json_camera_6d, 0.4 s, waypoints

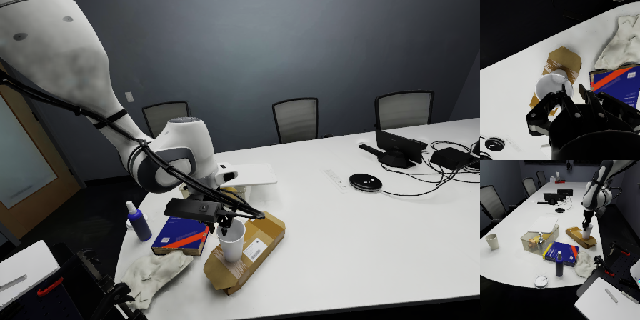R -66 214 540, 15 88 45, -93 -2 36, 40. Camera 590, -11 -88 -46
{"arm": {"position": [-0.066, 0.214, 0.540], "rotation": [-0.328, 0.475, -0.817, -0.932, -0.024, 0.361], "gripper": 0.040}}

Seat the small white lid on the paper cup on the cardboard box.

{"arm": {"position": [-0.088, 0.157, 0.518], "rotation": [-0.335, 0.475, -0.814, -0.930, -0.026, 0.367], "gripper": 0.040}}
